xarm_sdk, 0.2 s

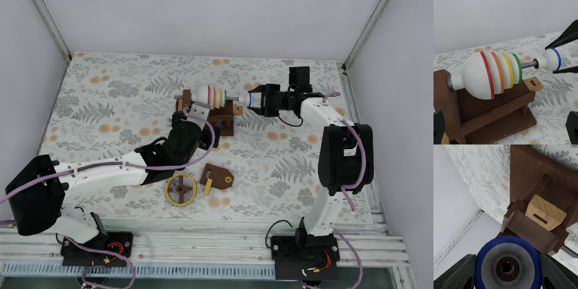R 446 -148 145, 42 73 -54, -79 0 -62, 47. L 315 4 222, 89 -33 -31, -34 -94 0, 91. Camera -188 -18 956, 49 -2 -87, 1 -100 3
right.set_servo_cartesian([446.1, -148.0, 144.7, -131.3, 34.7, -56.8])
right.set_gripper_position(438)
left.set_servo_cartesian([315.1, 3.6, 221.7, -179.9, -72.0, -20.1])
left.set_gripper_position(850)

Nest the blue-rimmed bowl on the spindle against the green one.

right.set_servo_cartesian([446.0, -144.0, 148.4, -131.1, 34.7, -56.5])
right.set_gripper_position(376)
